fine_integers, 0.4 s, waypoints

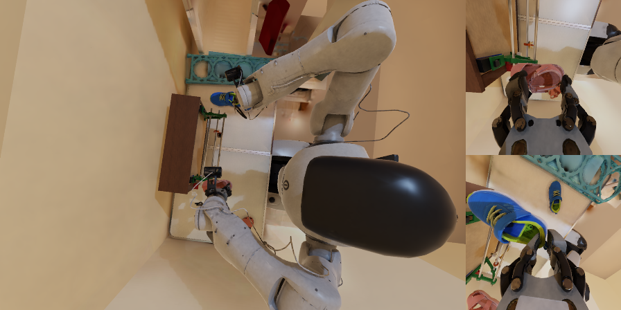R 316 -362 343, 15 -29 -95, -88 -48 1, 13. L 367 54 372, 0 -30 -95, -99 -14 4, 62. Camera 323 -55 1189, 1 -4 -100, -99 -12 0
31605,-36213,34326,25301,-14927,4148,1301,36716,5377,37154,21864,-18929,2944,6167

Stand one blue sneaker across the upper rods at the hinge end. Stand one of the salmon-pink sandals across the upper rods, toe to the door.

32687,-26066,33946,25215,-14891,4184,0,38540,-4830,35701,19742,-20262,6457,3824
